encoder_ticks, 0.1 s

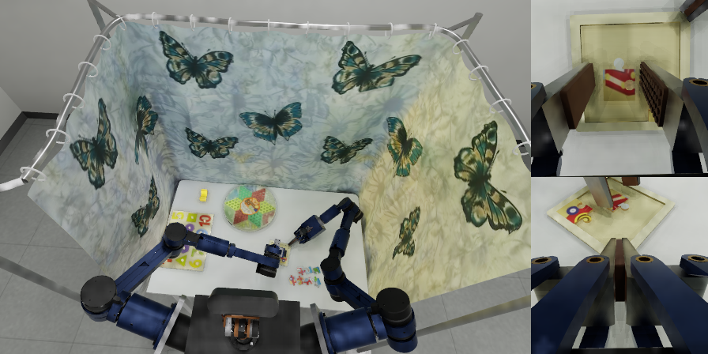R joints 152 -117 -55 -28 112 -142, 410 -165 22, -37 67 -64, 87 49 0, 0. L joints 5 109 -63 -62 72 -93, 365 -89 25, 34 -6 -94, -18 -98 -1, 38. Camera -146 -44 1390, 57 2 -82, 6 -100 2
3773,717,1426,1729,3317,433,0,2102,3289,1335,1340,2869,991,38

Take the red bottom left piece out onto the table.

3775,715,1424,1721,3317,435,0,2103,3289,1335,1340,2869,990,39
